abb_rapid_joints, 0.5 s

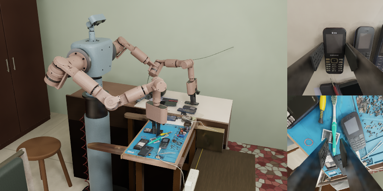R joints -35 91 56 -63 29 111 -30, 493 -157 63, 0 1 -100, 90 -44 -1, 24. L joints -136 -69 125 -64 -36 90 -14, 598 492 34, 14 -1 -99, -10 -100 0, 45. Camera 948 -1612 858, -32 88 -34, 94 35 0
T_ROB_R: MoveAbsJ [-35.0,91.1,56.0,-63.3,29.3,110.7,-30.2], vmax, fine, tool0;
T_ROB_R: g_MoveTo 23.6;
T_ROB_L: MoveAbsJ [-136.5,-69.3,124.9,-64.1,-36.3,89.7,-13.6], vmax, fine, tool0;
T_ROB_L: g_MoveTo 44.8;

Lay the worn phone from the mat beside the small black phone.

T_ROB_R: g_MoveTo 22.1;
T_ROB_L: MoveAbsJ [-135.2,-70.0,125.2,-62.3,-35.8,87.3,-13.1], vmax, fine, tool0;
T_ROB_L: g_MoveTo 37.9;
